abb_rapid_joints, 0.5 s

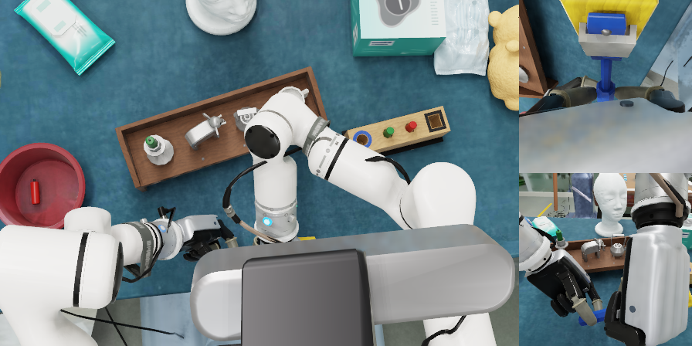R joints 84 -99 60 -54 120 107 20, 215 -17 155, 27 35 -90, -90 -24 -36, 17, tips -6 78 129, -6 121 135, -13 89 82, -31 89 77, -50 95 73. L joints -118 -79 43 -109 82 38 -110, 207 27 136, -75 -60 -29, 51 -23 -83, 33, tips -6 65 130, -5 122 137, 6 83 82, 24 84 76, 43 90 74. Camera 210 -16 1111, 15 -2 -99, -12 -99 0
T_ROB_R: MoveAbsJ [84.1,-99.0,60.2,-54.4,120.0,106.9,20.1], vmax, fine, tool0;
T_ROB_R: g_MoveTo 16.5;
T_ROB_R: Set_thumb [-6.0,78.2,129.4];
T_ROB_R: Set_index [-5.8,120.9,135.3];
T_ROB_R: Set_middle [-13.5,88.6,82.5];
T_ROB_R: Set_ring [-30.9,89.0,77.1];
T_ROB_R: Set_little [-49.6,94.7,73.5];
T_ROB_L: MoveAbsJ [-117.7,-79.5,43.2,-109.4,82.0,37.7,-109.9], vmax, fine, tool0;
T_ROB_L: g_MoveTo 32.5;
T_ROB_L: Set_thumb [-6.1,65.5,129.9];
T_ROB_L: Set_index [-4.8,121.8,136.7];
T_ROB_L: Set_middle [6.3,83.4,81.6];
T_ROB_L: Set_ring [24.3,84.1,76.4];
T_ROB_L: Set_little [43.0,89.9,74.1];

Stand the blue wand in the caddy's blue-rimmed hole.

T_ROB_R: g_MoveTo 0.0;
T_ROB_L: MoveAbsJ [-115.3,-76.6,47.7,-101.4,97.6,42.5,-124.2], vmax, fine, tool0;
T_ROB_L: g_MoveTo 44.6;
T_ROB_L: Set_thumb [-6.1,64.3,130.1];
T_ROB_L: Set_index [-4.8,123.0,137.0];
T_ROB_L: Set_ring [24.3,84.1,76.5];
T_ROB_L: Set_little [43.0,89.9,74.0];
